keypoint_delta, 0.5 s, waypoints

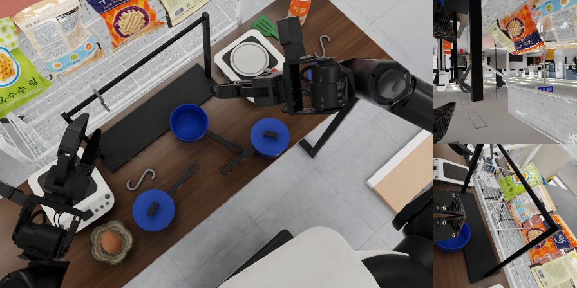R -2 811 391, -78 58 26, 61 60 52, 0. L -242 777 316, 29 -2 96, 2 -100 -3, 89. Camera 1040, 0 95 32, 100 0 0

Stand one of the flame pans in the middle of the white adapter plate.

R504585446514535480554525554 L500500500500495500500504500
